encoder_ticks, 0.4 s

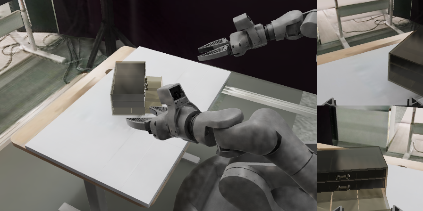R joints -103 -15 28 -143 18 -27 29, 407 -265 188, 84 33 -42, 38 -93 2, 47. L joints 96 15 -15 -158 -10 49 -21, 413 182 211, 81 -33 -49, -39 -92 -3, 73. Camera 56 753 811, 36 -68 -64, -88 -48 1
877,1878,2369,417,2251,1739,2379,47,3143,2217,1879,248,1934,2610,1803,73

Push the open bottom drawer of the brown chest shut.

988,1763,2363,573,2261,1758,2484,48,2968,2323,1918,339,1902,2688,1729,72
